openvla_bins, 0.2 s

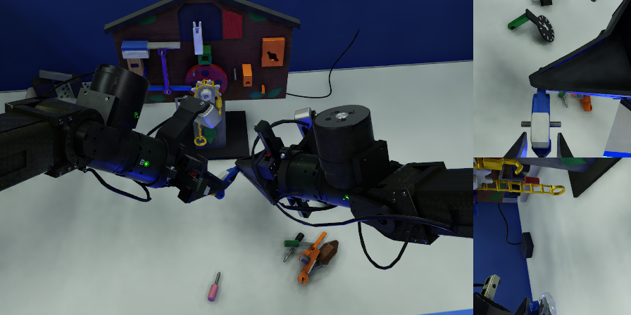R 10 13 618, -72 -11 68, 41 72 55, 7. L -31 35 603, 74 28 62, 55 29 -79, 21. Camera 618, 0 -68 -73

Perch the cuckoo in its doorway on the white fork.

128 128 128 128 128 128 0 124 126 125 128 128 128 76
